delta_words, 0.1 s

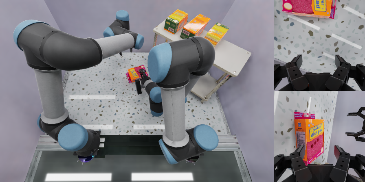R 33 761 542, -28 50 82, -16 -87 47, 63. L -80 737 737, 0 100 0, -91 0 -41, 72. Camera 852, 0 88 48, 100 0 0

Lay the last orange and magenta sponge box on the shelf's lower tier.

R open 1 L right 38 down 24 near 37 cw 2 close 1
